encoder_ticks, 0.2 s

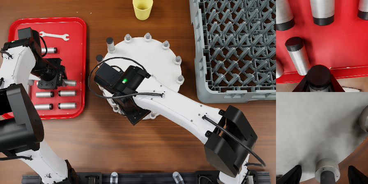R joints 54 113 93 -70 0 105, 219 51 116, -1 1 -100, -79 -61 0, 56. L joints 14 110 76 -58 14 -71, 337 290 62, 1 -26 -97, 100 -9 3, 22. Camera 27 36 915, 30 -1 -95, -1 -100 0
2660,3329,3106,1253,2048,3242,56,2210,3305,2909,1389,2211,1244,22

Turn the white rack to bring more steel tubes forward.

2660,3329,3105,1253,2048,3242,56,2228,3369,2974,1367,2235,1206,10
